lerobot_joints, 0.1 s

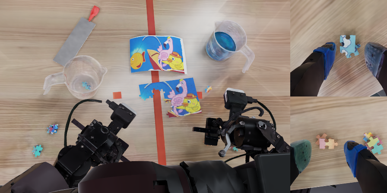R joints -10 24 -30 104 25 -44 -55, 173 -130 47, 21 -4 -98, -14 -99 1, 33. L joints -6 -43 52 94 -30 3 47, 160 143 15, 16 -14 -98, -63 -77 0, 30. Camera 2 199 853, 31 -18 -93, -6 -98 17
{"right_j1.pos": -10.2, "right_j2.pos": 23.6, "right_j3.pos": -29.6, "right_j4.pos": 103.8, "right_j5.pos": 24.5, "right_j6.pos": -43.9, "right_j7.pos": -54.6, "right_grip.pos": 36, "left_j1.pos": -5.9, "left_j2.pos": -42.8, "left_j3.pos": 52.0, "left_j4.pos": 93.7, "left_j5.pos": -29.9, "left_j6.pos": 3.5, "left_j7.pos": 47.5, "left_grip.pos": 32}

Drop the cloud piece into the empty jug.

{"right_j1.pos": -13.9, "right_j2.pos": 20.1, "right_j3.pos": -26.2, "right_j4.pos": 105.2, "right_j5.pos": 21.2, "right_j6.pos": -44.3, "right_j7.pos": -55.0, "right_grip.pos": 35, "left_j1.pos": -5.9, "left_j2.pos": -42.8, "left_j3.pos": 52.0, "left_j4.pos": 93.7, "left_j5.pos": -29.9, "left_j6.pos": 3.5, "left_j7.pos": 47.5, "left_grip.pos": 31}
